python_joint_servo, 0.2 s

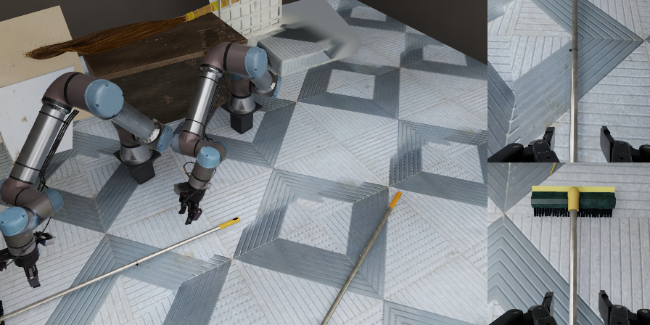R joints 20 -56 91 -132 -95 -146, 402 -883 202, -2 -15 -99, -99 13 0, 54. L joints 26 -45 80 -145 -105 -143, 479 -333 182, -5 -40 -91, -99 13 0, 54. Camera 1359 -717 1405, -56 43 -70, 61 79 0
right.servo_j([0.357, -0.986, 1.589, -2.308, -1.666, -2.549])
right.gripper.move(0.054)
left.servo_j([0.459, -0.778, 1.398, -2.526, -1.839, -2.491])
left.gripper.move(0.054)

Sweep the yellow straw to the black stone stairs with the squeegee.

finish()
